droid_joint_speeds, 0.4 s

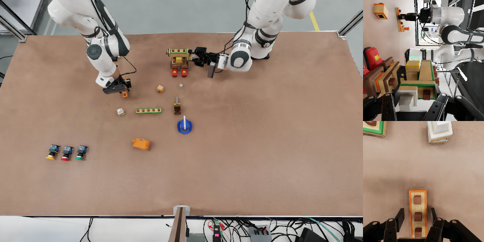R joints 50 8 -15 -165 28 171 -4, 293 -360 13, -2 3 -100, 22 -98 -3, 53. L joints -35 24 -11 -156 -119 96 91, 134 54 141, -24 -97 -1, 1 -1 100, 63. Camera 826 28 928, -33 -2 -94, 0 100 -2

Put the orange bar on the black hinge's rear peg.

[0.03, 0.00, -0.03, 0.00, -0.06, -0.01, 0.05, 0.85, 0.00, 0.00, 0.00, 0.00, 0.00, 0.00, 0.00, 0.74]
